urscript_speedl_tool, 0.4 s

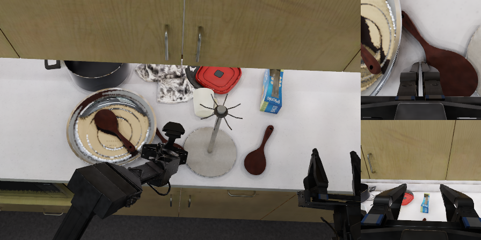R 312 555 217, 8 -8 99, 100 -2 -8, 65. L -50 1006 410, -20 80 56, 96 27 -5, 3. Camera 1021, 2 88 47, 100 -2 0

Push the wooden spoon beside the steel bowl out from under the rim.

speedl(in_tool([0.000, 0.000, 0.000, 0.00, 0.00, 0.00]), a=5) # right
rq_move(0) # right
speedl(in_tool([0.065, 0.032, 0.029, -0.07, -0.18, -0.02]), a=5) # left
rq_move(249) # left
